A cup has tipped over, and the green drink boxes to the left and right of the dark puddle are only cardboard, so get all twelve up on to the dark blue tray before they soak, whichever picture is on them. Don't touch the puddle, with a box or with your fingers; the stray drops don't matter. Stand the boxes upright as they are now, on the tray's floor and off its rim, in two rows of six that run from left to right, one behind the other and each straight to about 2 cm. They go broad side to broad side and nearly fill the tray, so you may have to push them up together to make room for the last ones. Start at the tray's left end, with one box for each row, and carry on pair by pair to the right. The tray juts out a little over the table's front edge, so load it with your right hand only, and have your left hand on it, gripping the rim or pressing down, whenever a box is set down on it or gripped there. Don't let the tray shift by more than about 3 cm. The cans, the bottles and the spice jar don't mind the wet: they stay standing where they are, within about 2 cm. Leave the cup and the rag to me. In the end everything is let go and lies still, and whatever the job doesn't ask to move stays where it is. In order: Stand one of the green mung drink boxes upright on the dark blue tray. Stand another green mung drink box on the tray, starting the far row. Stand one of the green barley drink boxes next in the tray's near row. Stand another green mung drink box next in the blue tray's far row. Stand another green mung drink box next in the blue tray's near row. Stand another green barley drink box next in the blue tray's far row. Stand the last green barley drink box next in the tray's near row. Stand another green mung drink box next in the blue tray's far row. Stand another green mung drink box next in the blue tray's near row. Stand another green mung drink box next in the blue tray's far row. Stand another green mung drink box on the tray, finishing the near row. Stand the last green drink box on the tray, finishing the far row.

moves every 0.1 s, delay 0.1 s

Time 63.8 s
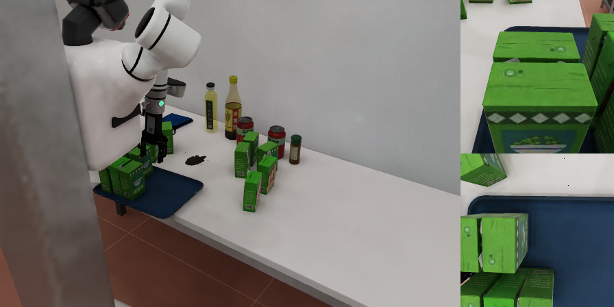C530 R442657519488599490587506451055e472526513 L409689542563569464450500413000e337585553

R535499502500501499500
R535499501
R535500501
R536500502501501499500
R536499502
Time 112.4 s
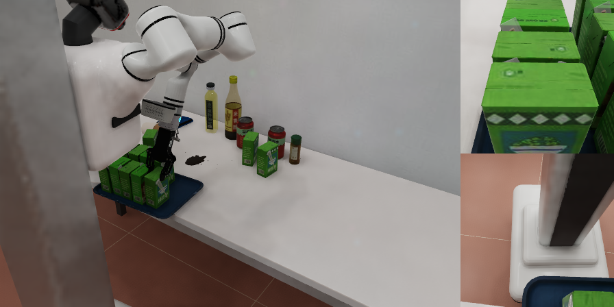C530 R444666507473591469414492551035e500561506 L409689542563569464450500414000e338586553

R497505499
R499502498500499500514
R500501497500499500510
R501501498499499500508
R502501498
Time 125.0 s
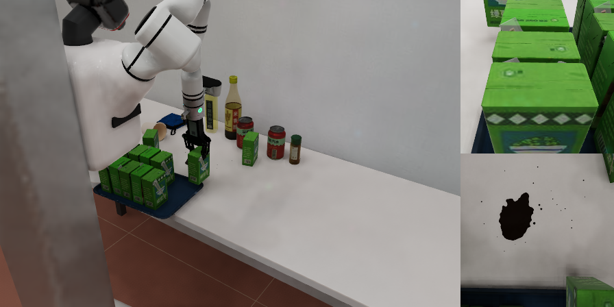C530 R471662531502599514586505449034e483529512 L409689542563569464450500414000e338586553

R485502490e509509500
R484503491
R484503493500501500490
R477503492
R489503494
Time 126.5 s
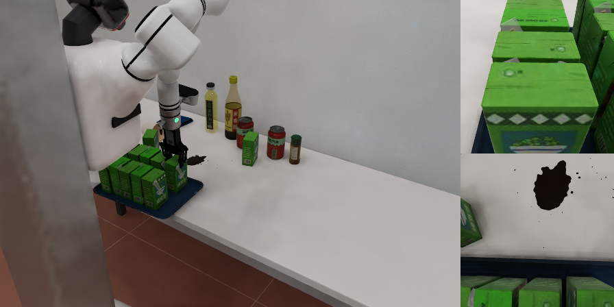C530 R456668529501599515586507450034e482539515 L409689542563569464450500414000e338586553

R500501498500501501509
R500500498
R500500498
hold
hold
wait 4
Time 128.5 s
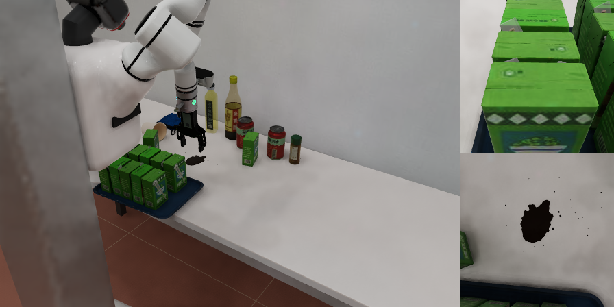C530 R471656535504598519589505455056e487525509 L409689542563569464450500414000e338586553

R531499518502498498500
R529498519503498498500e510500496
R529498519504498498500e511502496
R532499517503499498500
R532499517503498498500
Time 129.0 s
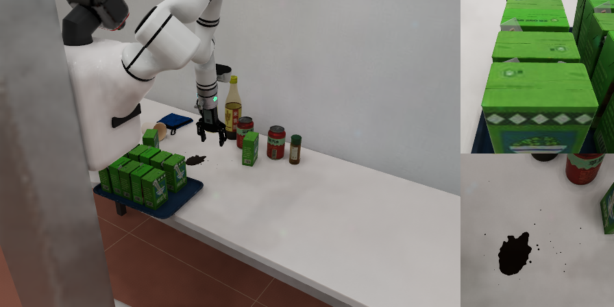C530 R486656543507597523592503460056e491525507 L409689542563569464450500414000e338586553

R529499518503499499500
R532500516503499498500
R532500514503501498500
R528500512
R521499511502500499500
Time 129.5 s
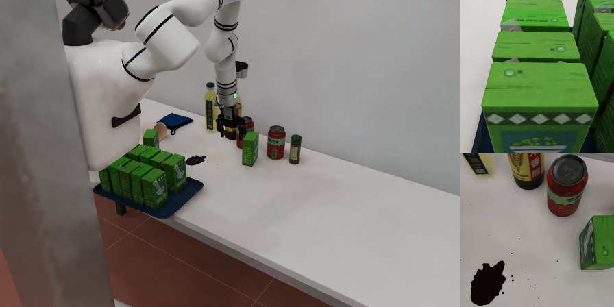C530 R501656551509596528594501466056e499528504 L409689542563569464450500414000e338586553

R515500504
R511500503
R510500506501499499500
R512500506
R510500504500499499500
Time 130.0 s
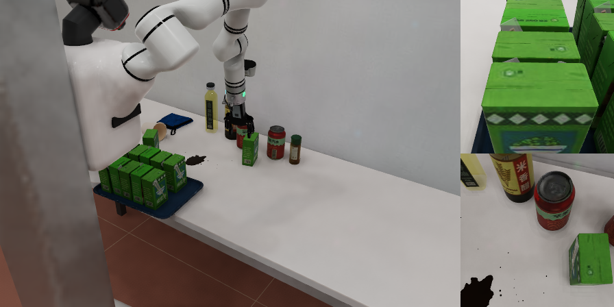C530 R507656554510595530594500466056e505532501 L409689542563569464450500414000e338586553

R509499504
R508500503501500500500
R508500504
R507500504
R505499503
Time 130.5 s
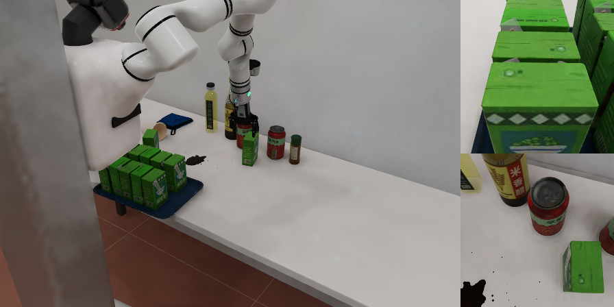C530 R510656556510595530594500467056e508534499 L409689542563569464450500414000e338586553

R503500500
hold
hold
R501499502
R500499502
hold
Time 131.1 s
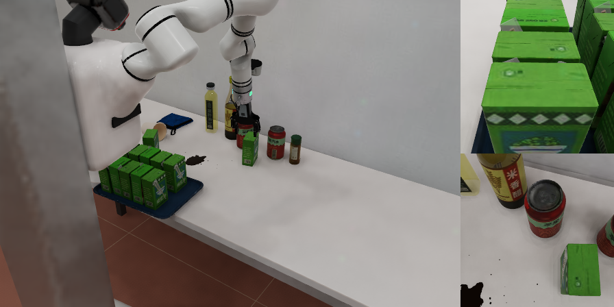C530 R511656556510595530594500467056e509535498 L409689542563569464450500414000e338586553

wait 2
R503506509
R506512517
R507518519
R507522517
R505525515
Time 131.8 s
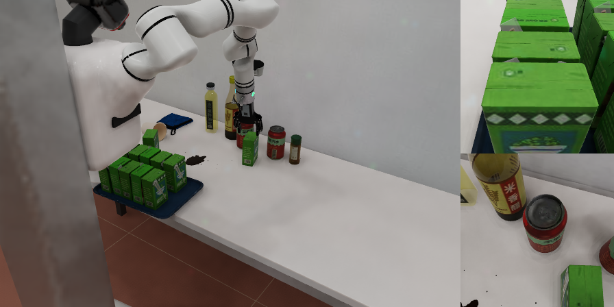C530 R514659564511594531595500468056e509542500 L409689542563569464450500414000e338586553

R503526512
R500519505
R499513502
R500511503
R499508502500500500460
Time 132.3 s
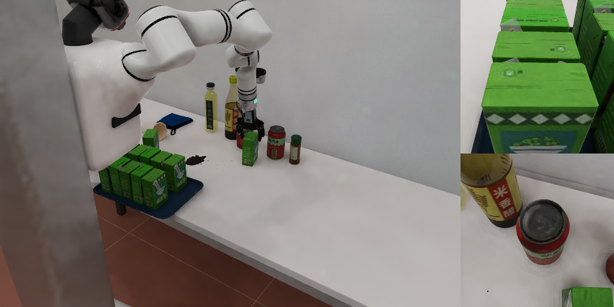C530 R516667569511594531594500467056e507554502 L409689542563569464450500414000e338586553

R498505499500500500460
R499502498500500500460
R499501499500500500467
R499500499499500500468
R499500499499499500468
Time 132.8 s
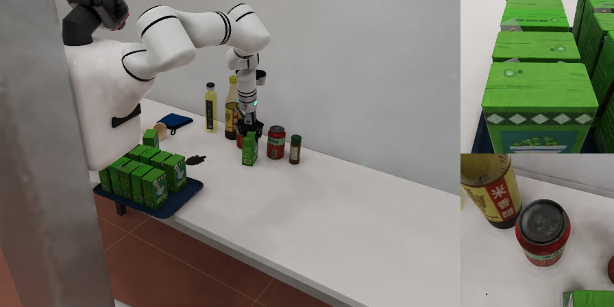C530 R516669570511594531594500467033e506556502 L409689542563569464450500414000e338586553

R499496499500500500468
R499492500
R501483502
R503475504
R504482503
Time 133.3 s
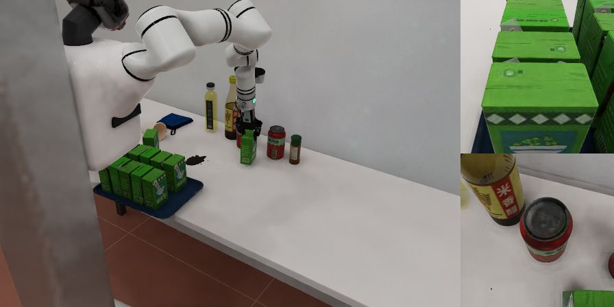C530 R515666569510595530594501466033e507553502 L409689542563569464450500414000e338586553

R504491503
R503497502
R502498502
R501498502
R501498502
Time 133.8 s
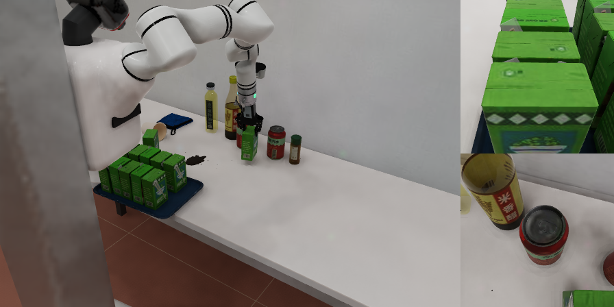C530 R516663569511595531594500466034e508550501 L409689542563569464450500414000e338586553

R501498502
R501499502
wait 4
R491500491500498500490
R484500481500497500490
R479499474499493500490
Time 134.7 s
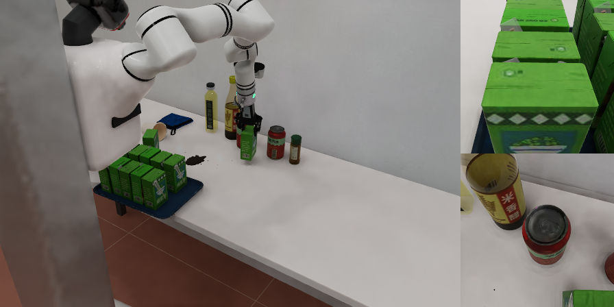C530 R514663567511594531595500467034e508548501 L409689542563569464450500414000e338586553

R479497475500490500490
R478497475501488500490
R479498474500486500490
R478497475500482500490
R478498476501481500490e491483503
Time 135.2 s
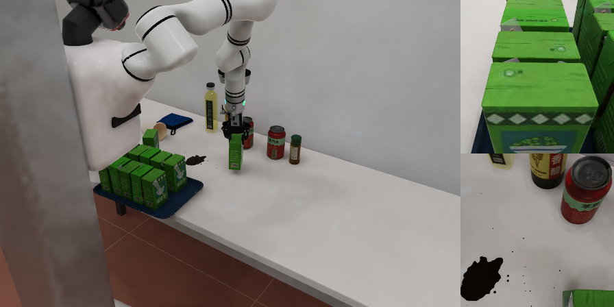C530 R502663553504595532599500488034e508538500 L409689542563569464450500414000e338586553

R480499475500480500490e497488499
R478498479500480500490
R481499479501481500490
R488502475500482499490e516502484
R491502475499482499490
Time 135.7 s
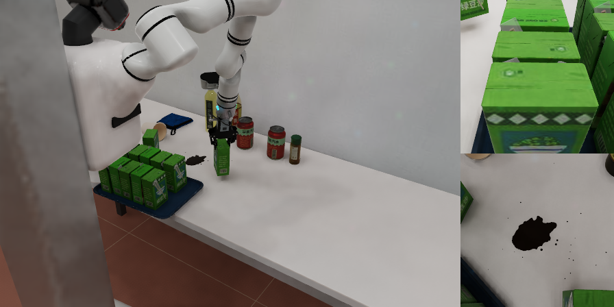C530 R491662543492594532597500524034e510534497 L409689542563569464450500414000e338586553

R488501479499481500490
R483498485500480501490
R485499484500480500490
R485500484500480500490
R485501483500480500490
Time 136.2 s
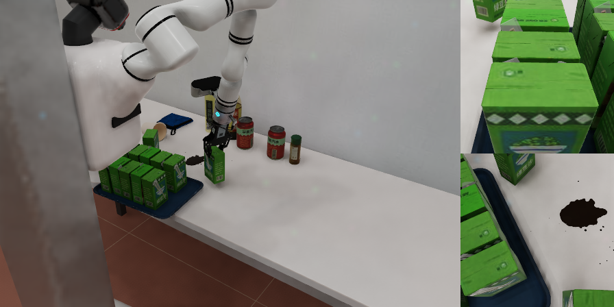C530 R485662533482594527583500556034e508532498 L409689542563569464450500414000e338586553

R487501483500480500490
R486500483500480500490e488497509
R488500484500480500490e488497510
R485500486499482500490
R487500486500480500490
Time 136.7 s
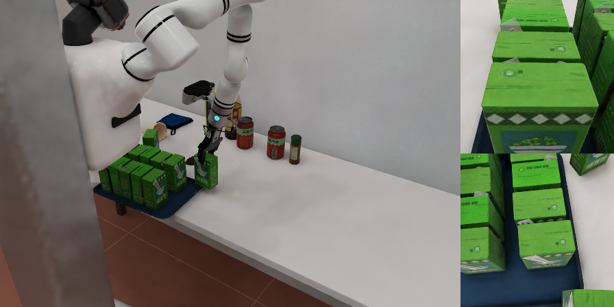C530 R478662525474594520558499581034e504531501 L409689542563569464450500414000e338586553

R489501486501480500490
R489501486501480500490
R490501486500481499490
R490500486500480499490
R490500486500480500490
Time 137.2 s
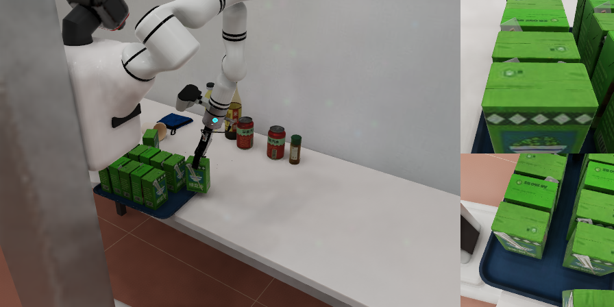C530 R473662519469594511525497597034e500530504 L409689542563569464450500414000e338586553

R490501486500480500490
R491501487501480500490
R491501487501480500490
R491501487500481500490
R490500487500480500490
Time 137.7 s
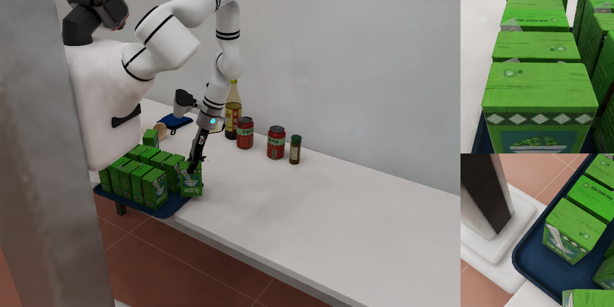C530 R468662513467594501490495599034e496530507 L409689542563569464450500414000e338586553

R491500488501480500490
R492501488501480500490
R491501487500480500490
R490500487500480500490
R491500488500480500490
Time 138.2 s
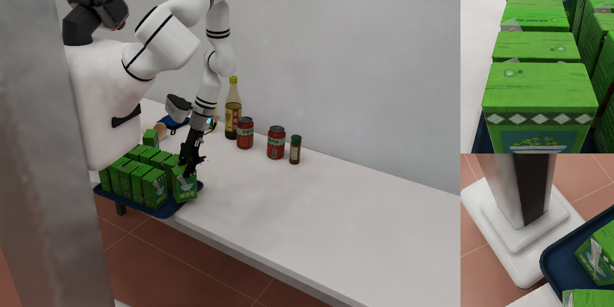C530 R463662507468594490455494589035e489530510 L409689542563569464450500414000e338586553

R491500488500480500490
R491500488500480501490
R491500489500480501490
R492501488500480500490
R491502490500480500490
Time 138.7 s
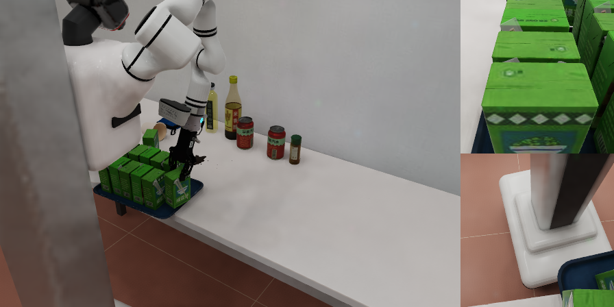C530 R459662502473594481427493568035e481530513 L409689542563569464450500414000e338586553

R491502490500481500490
R491506495500488500490
R492508500500496500490
R494509503
R495508502
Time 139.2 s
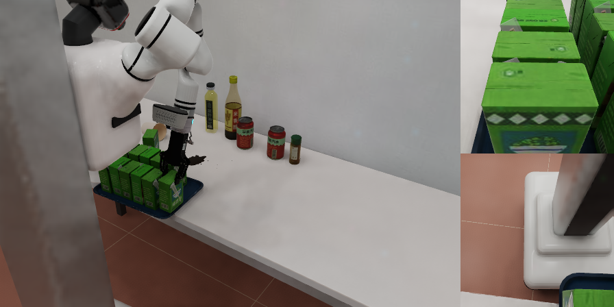C530 R455664500477594476414492550035e473532515 L409689542563569464450500414000e338586553

R495507501
R495506501500500500490
R495506501
R496506500
R498504500499501500514
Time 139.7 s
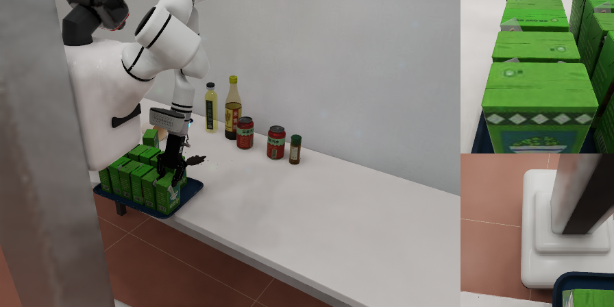C530 R453667501477594476413492550035e472535516 L409689542563569464450500414000e338586553

R500502499499501500510
R501501498500501500508
R502501498
hold
hold
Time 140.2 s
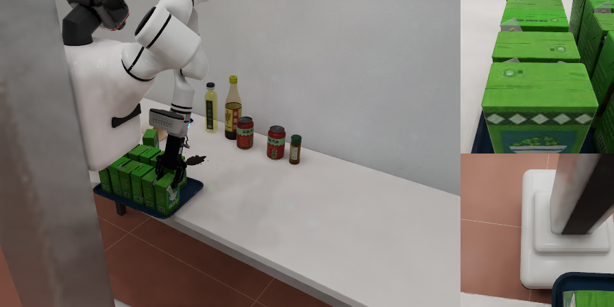C530 R452668501477594476414492550044e471535516 L409689542563569464450500414000e338586553

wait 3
R500492500
R500484500
R500477501
R500475501
R497479507500506500512
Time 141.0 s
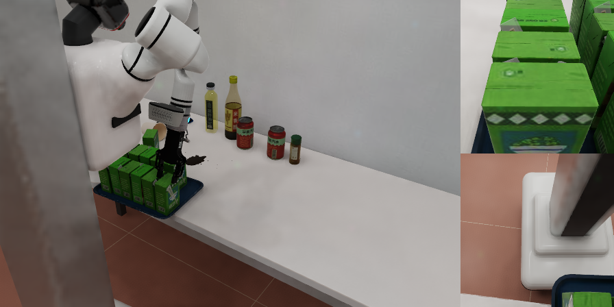C530 R453661500477594476414492550044e471530515 L409689542563569464450500414000e338586553

R496485513500513500512
R494492516500517500508
R494497517500519499500
R493499517500520499500
R494500517500520500500
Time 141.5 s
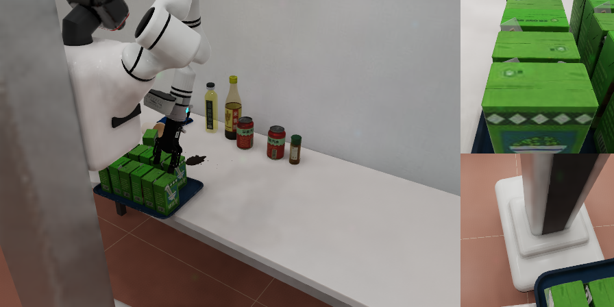C530 R450656506472594482430493571055e472525513 L409689542563569464450500414000e338586553

R494500517500520500500
R493499517500520500500
R492499517500520500500
R493499516499520500500
R493500515499519500500
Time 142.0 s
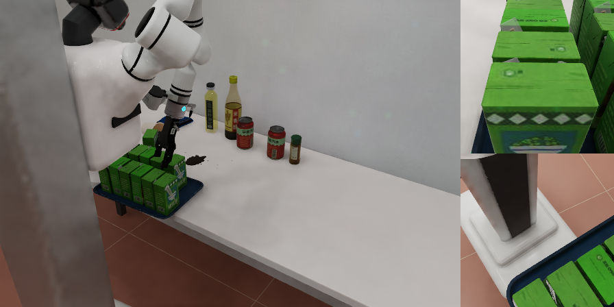C530 R447656515468594492460494592055e474525512 L409689542563569464450500414000e338586553

R492500516500519500500
R492500516500520500500
R493499516499520500500
R493499516499520500500
R493499517500519500500
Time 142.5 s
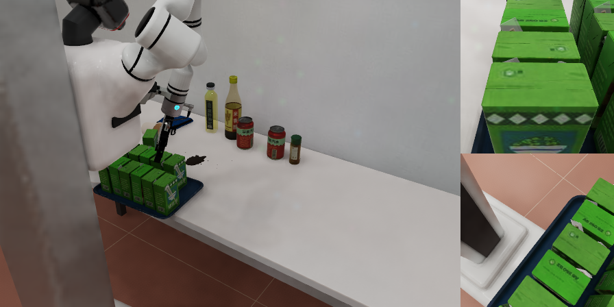C530 R444656523467594503495496600055e475525512 L409689542563569464450500414000e338586553

R493500515500519500500
R493500516500519500500
R493500515499520500500e497501501
R494500515499520500500
R493500515499519500500
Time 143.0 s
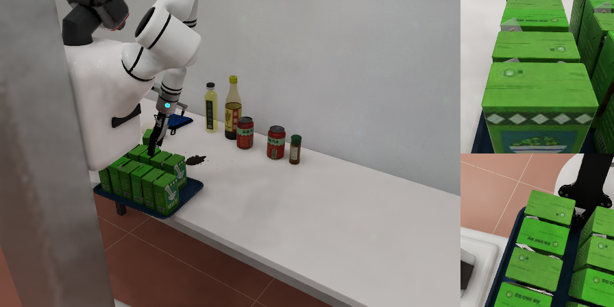C530 R440656532470595513530496595055e475525512 L409689542563569464450500414000e338586553

R493500515500519500500
R493500515500520500500
R496500514499521501500
R497501515499520500500
R495500517500520500500
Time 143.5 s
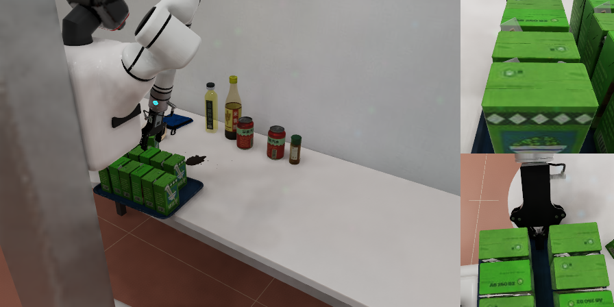C530 R437656539476595522562497579055e479529513 L409689542563569464450500414000e338586553

R494501516500520500500e504514503
R495501515499519500500
R495501515499519500500
R492500515500519500500
R491500515500518500500
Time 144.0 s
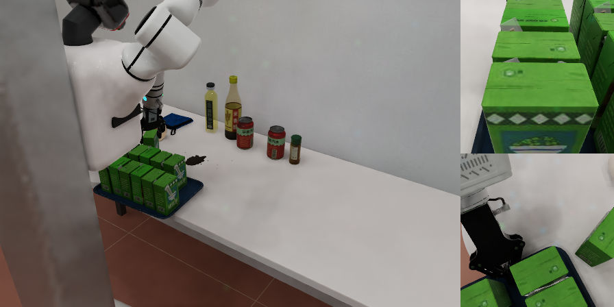C530 R434656548485595528586498551055e478533514 L409689542563569464450500414000e338586553

R492501515500518500500
R492500515500519501500
R492500514500519501500
R492500514500517500500
R493500512500514500500
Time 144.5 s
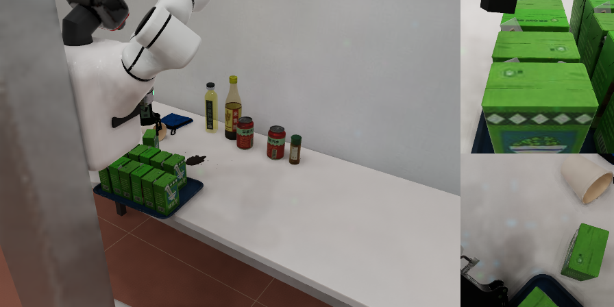C530 R432655555495595532598500518055e471536516 L409689542563569464450500414000e338586553

R493501509500512500500
R496501504500506500500
R495500503500505500500
R496500505500507500500
R495499507500508500500
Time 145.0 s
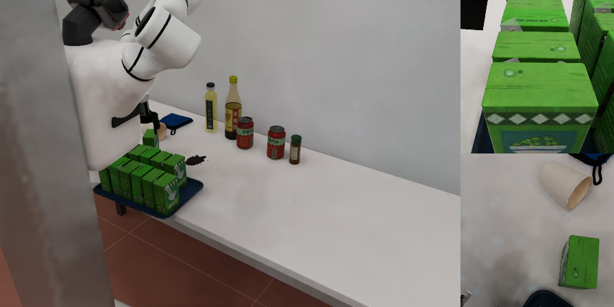C530 R430656559500595532600499501055e466539517 L409689542563569464450500414000e338586553

R495500507500509501500
R495500506500507501500
R497500502500503500500
R498500500
hold
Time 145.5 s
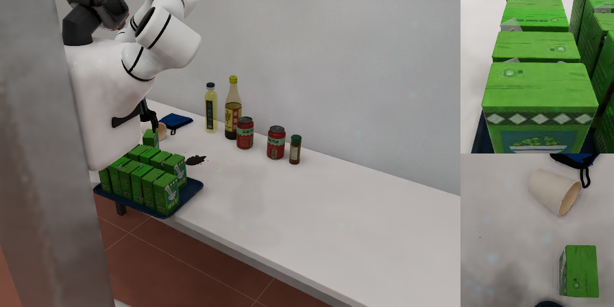C530 R429656562503595532600500490055e462541517 L409689542563569464450500414000e338586553

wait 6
R500506509
R501512517
R503517521
R503520520
R502523518
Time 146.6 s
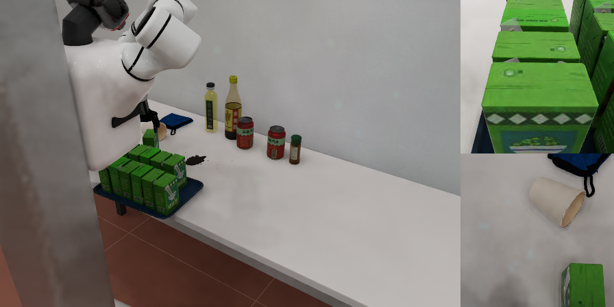C530 R429660569503594533600500491055e461547517 L409689542563569464450500414000e338586553

R501525513
R500518505
R500513502
R501511503
R501507502500501500460
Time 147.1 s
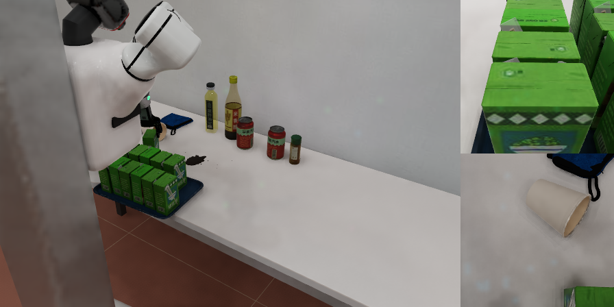C530 R430667575503595532600500491055e459558517 L409689542563569464450500414000e338586553

R500503499499500500460
R500501499500500500460
R501500500500500500467
R501500501500499500468
R501500501500500500468
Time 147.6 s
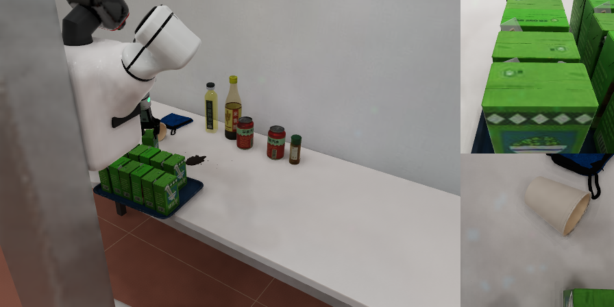C530 R430669575503595532600500490033e458559516 L409689542563569464450500414000e338586553

R501496500500500500468
R500491500
R501482502
R500476503
R501483503
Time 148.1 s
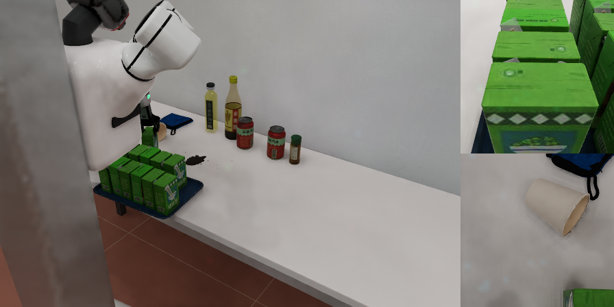C530 R430665575503595531600500490033e459556517 L409689542563569464450500414000e338586553

R501493503
R501499501
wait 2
R507499490500504500490
R514499480500507500490
R521498476501507499490
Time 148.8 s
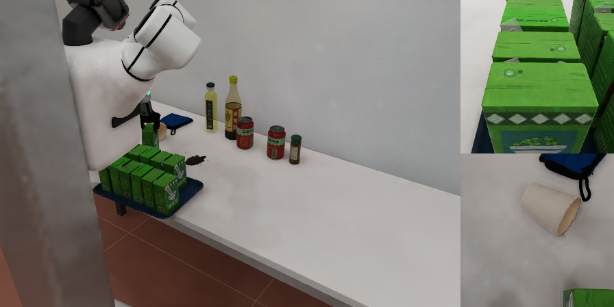C530 R431663572504595531599500485033e461552517 L409689542563569464450500414000e338586553

R524496479501508500490
R527497480501508499490
R528497482501508499490
R529497483500508499490
R531497485500509500490
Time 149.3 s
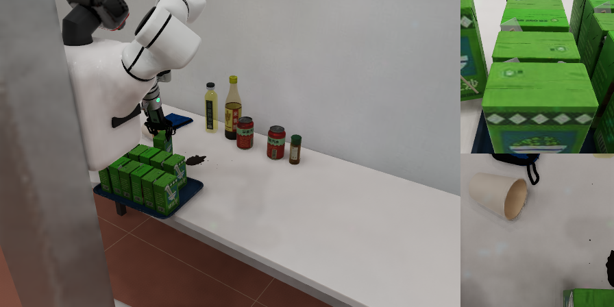C530 R444662560510595530595500469033e467543517 L409689542563569464450500414000e338586553

R534498487501509500490
R534499486501509500490
R533499486500509500490
R533499486500509500490e515492496
R534499486500506500490e518492495
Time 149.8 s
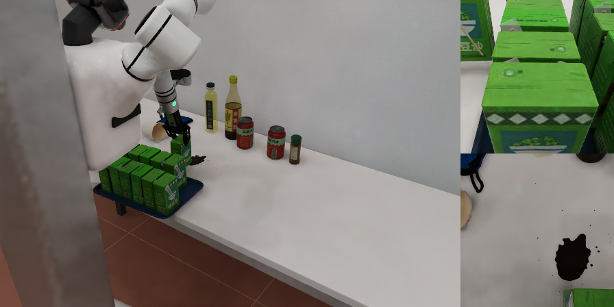C530 R460662552515595528588500453033e476538516 L409689542563569464450500414000e338586553

R533499486
R532500486
R533500484501501501490
R528500479
R525500474501500502490
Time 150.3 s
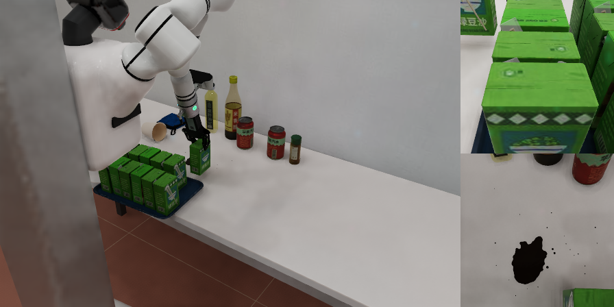C530 R476662544515595528587501450033e487536512 L409689542563569464450500414000e338586553

R512500469501500502490
R502500466501501502490
R486500468
R480500471501499502490
R486500484e506514498
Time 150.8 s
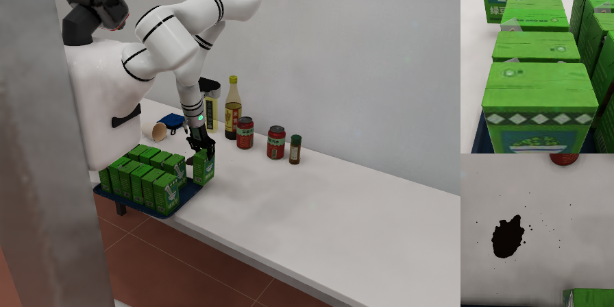C530 R477662529513595530586505449033e499540507 L409689542563569464450500414000e338586553

R486502485
R487501486501501501490
R481502482
R489502489
R492505499
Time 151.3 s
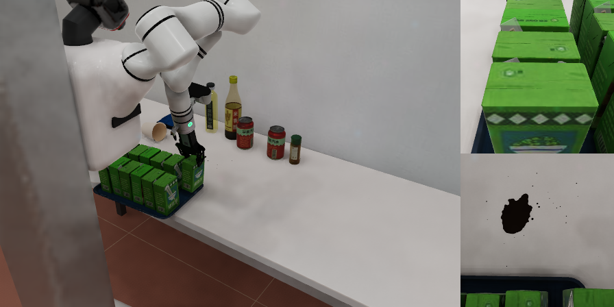C530 R470662522510595531586507449033e499547508 L409689542563569464450500414000e338586553

R493508503
R492508503
R493507502
R494506502
R495506502
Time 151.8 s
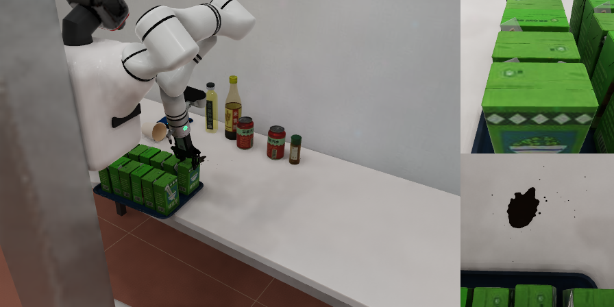C530 R467665522510595531586507450033e496551509 L409689542563569464450500414000e338586553

R495506501
R496505501
R498503500501500501514
R500501500501500500511
R501500499500500500509
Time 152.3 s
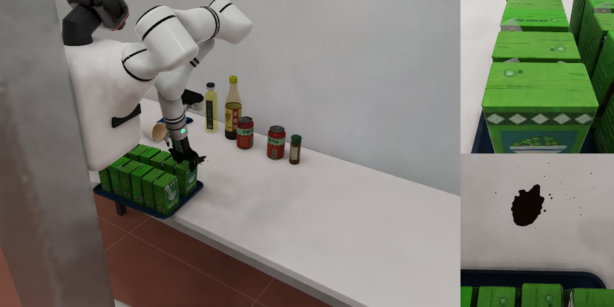C530 R465667523510594532586508450038e495553510 L409689542563569464450500414000e338586553

hold
hold
hold
hold
R500492499
R500484499
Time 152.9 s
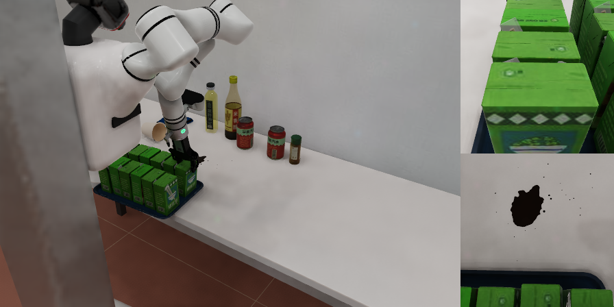C530 R465667523510594531586508450043e495553510 L409689542563569464450500414000e337585553

R501478502
R502475503
R505479503500500499513 L493491504
R509484503500500498513 L487481508
R510486501500500498508 L483472511
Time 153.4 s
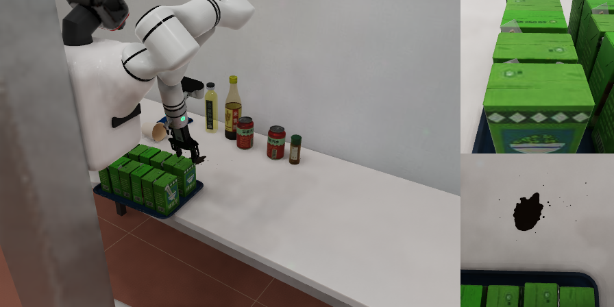C530 R466658522510595531586507450051e496543509 L407687543562570464450500414000e336583554

R509486500 L484468511
R508487501 L488470510500499500500
R510487501500500499500 L490469510501500502500
R510486501499500498500 L492466510502500503500
R509486501 L493467511502500503500
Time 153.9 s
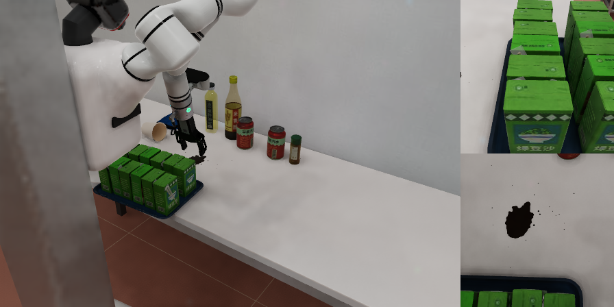C530 R471651521513595529586504450055e498535507 L400673548560572465450500413000e327569557

R509485502e506484491 L492467511502500503500
R510485500500500499500 L492465511502501503500
R510486501 L493468510502501503500
R509486501501500499500 L494468510502500503500
R510485500501501498500 L494465509502500503500
